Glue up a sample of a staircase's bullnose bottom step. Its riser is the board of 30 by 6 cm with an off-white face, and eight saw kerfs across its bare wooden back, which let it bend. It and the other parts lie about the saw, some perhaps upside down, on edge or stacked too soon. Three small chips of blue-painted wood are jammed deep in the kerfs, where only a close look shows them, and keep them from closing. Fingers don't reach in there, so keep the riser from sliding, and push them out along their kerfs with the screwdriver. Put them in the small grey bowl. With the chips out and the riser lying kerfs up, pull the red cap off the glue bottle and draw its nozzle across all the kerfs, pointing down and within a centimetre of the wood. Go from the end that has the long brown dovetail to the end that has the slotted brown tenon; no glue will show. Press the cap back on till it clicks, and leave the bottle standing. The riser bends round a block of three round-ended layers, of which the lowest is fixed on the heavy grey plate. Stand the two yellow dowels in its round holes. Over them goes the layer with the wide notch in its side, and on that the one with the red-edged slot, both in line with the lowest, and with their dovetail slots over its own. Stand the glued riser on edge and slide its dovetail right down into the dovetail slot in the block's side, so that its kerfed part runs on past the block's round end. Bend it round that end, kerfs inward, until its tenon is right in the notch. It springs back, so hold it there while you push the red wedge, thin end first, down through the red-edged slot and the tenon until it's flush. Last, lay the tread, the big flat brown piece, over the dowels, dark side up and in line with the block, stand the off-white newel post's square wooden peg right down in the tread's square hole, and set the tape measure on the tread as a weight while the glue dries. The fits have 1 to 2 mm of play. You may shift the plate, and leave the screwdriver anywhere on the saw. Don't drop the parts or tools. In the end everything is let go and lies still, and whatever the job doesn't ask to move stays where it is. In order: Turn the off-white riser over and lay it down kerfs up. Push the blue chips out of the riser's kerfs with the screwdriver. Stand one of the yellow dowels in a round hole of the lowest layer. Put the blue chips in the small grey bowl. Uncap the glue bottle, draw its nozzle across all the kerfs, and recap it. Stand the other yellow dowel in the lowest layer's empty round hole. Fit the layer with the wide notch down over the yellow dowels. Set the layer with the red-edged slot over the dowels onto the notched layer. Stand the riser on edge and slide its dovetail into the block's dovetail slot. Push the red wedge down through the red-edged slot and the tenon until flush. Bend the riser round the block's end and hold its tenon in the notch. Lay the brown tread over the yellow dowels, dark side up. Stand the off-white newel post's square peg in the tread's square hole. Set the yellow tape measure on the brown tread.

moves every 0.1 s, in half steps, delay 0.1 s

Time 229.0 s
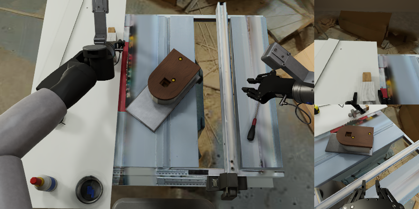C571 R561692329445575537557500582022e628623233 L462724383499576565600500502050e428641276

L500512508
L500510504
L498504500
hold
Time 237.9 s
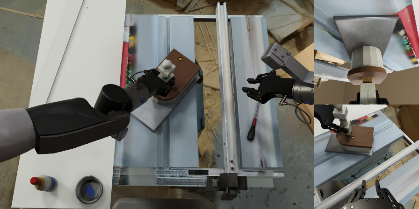C571 R561692329445575537557500582022e628623233 L507700341549565559423500564034e415615268

L500514502
L500508502
L500510500
L500514500
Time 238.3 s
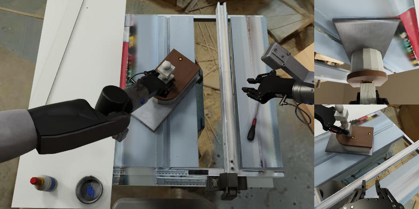C571 R561692329445575537557500582022e628623233 L507702341549565559423500563034e414617269

L500514500
L500508502e498514502
Le496512500
hold
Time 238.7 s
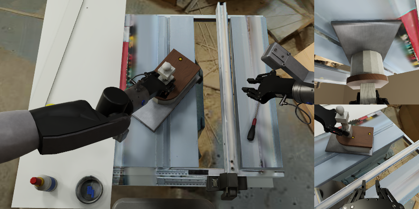C571 R561692329445575537557500582022e628623233 L507703341549564559423500564034e414619269

hold
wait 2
L498502500500498500537
L498502500500498500537
L500502498500500500532
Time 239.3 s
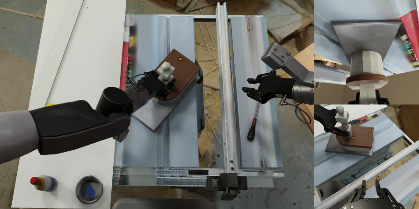C571 R561692329445575537557500582022e628623233 L507704341548564559422500563048e414619269

L502500498500500500513
hold
hold
hold
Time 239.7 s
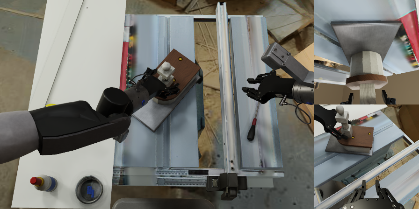C571 R561692329445575537557500582022e628623233 L507704341548565559422500563070e413619268

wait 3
L483488481
L466478459
L448476456498504502500
L442478459498508504500
L453484474500506504500
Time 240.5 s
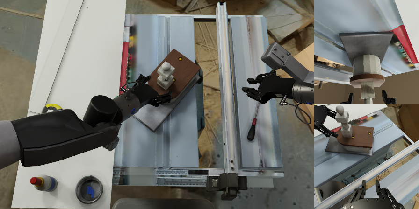C571 R561692329445575537557500582022e628623233 L500701333549566558424500565070e407617263

L449496486498512508500e460506462
L436506491495522512500e460512460
L432506501496518510500
L430506501496518510500
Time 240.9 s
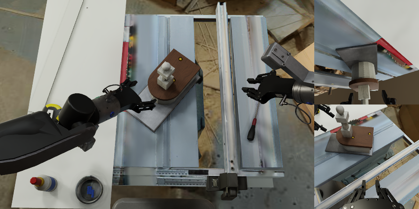C571 R561692329445575537557500582022e628623233 L490700329551570550433497574070e398617255

L426508497495520512500
L428508501497516512500e477512471
L430508501497518512500e477518475
L430510497494522510500
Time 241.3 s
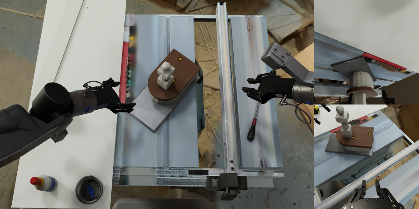C571 R561692329445575537557500582022e628623233 L476702327552576539446494584070e394617249

L432508499496518510500
L430508501498518510500
L428508497497520512500
L432508499497518512500e492514490
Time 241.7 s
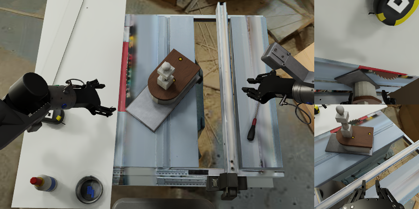C571 R561692329445575537557500582022e628623233 L463705326552581528461493592070e392618246

L434506501497518512500e492520492
L430510497494520510500
L436510497496518510500
L432512497497518512500
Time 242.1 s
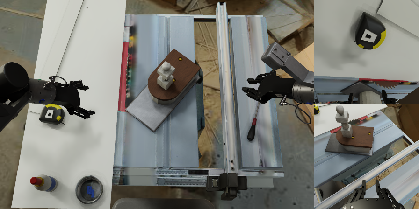C571 R561692329445575537557500582022e628623233 L450707324548586517477493597070e391619246

L428510495497522512500
L432508499497520512500
L434508497497520512500
L434508497497520512500
